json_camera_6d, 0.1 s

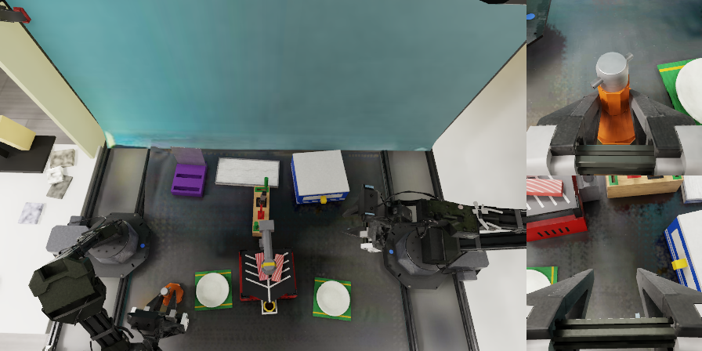R 223 127 855, -65 24 72, 13 -90 42, 39. L -275 346 926, 10 -62 78, 99 10 -5, 23. Camera 1034, 1 -44 -90
{"right": {"position": [0.223, 0.127, 0.855], "rotation": [-0.749, -0.366, -0.552, 0.132, -0.899, 0.417], "gripper": 0.039}, "left": {"position": [-0.275, 0.346, 0.926], "rotation": [0.045, -0.782, -0.622, 0.994, 0.098, -0.051], "gripper": 0.023}}

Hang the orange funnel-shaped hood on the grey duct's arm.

{"right": {"position": [0.254, 0.134, 0.851], "rotation": [-0.806, -0.354, -0.474, 0.133, -0.889, 0.439], "gripper": 0.040}, "left": {"position": [-0.275, 0.336, 0.909], "rotation": [0.054, -0.772, -0.633, 0.994, 0.103, -0.042], "gripper": 0.001}}
